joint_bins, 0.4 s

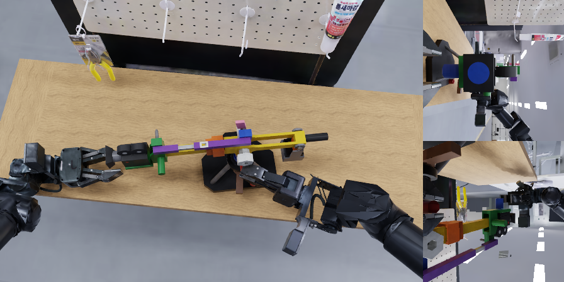R joints -51 -52 87 -87 44 -26 -37, 423 -57 252, 30 95 4, 0 -4 100, 15. L joints -29 50 -64 -58 73 -44 -76, 415 243 231, 18 -98 5, -98 -18 -1, 33. Camera 136 -7 1164, 36 4 -93, 11 -99 0

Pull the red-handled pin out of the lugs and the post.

132 120 128 115 130 134 128 0 128 128 128 128 128 128 128 78
